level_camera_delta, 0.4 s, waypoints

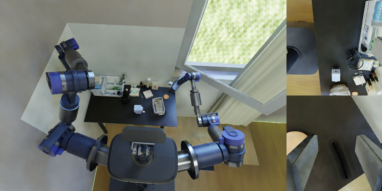R 252 1249 791, -28 93 22, 62 0 79, 38. L -414 896 598, 3 100 -2, 5 2 100, 90. Camera 1301, 0 86 50, 100 0 0

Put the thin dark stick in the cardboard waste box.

R515525492493496490499
